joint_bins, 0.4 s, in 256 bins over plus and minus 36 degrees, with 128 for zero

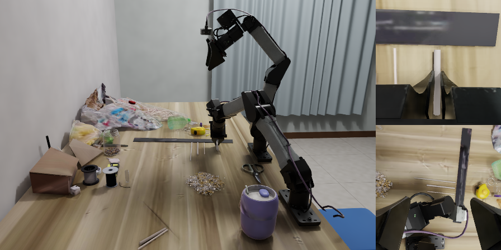R joints -10 77 126 -87 -6 -10, 249 -271 425, 78 -5 -62, 0 -100 7, 87. L joints -68 143 116 -22 19 20, 189 -345 22, -6 -70 -71, -100 9 1, 9. Camera 424 1114 597, -6 -95 -31, -100 6 0

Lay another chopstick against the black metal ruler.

128 128 128 128 128 128 255 128 127 126 130 128 127 65
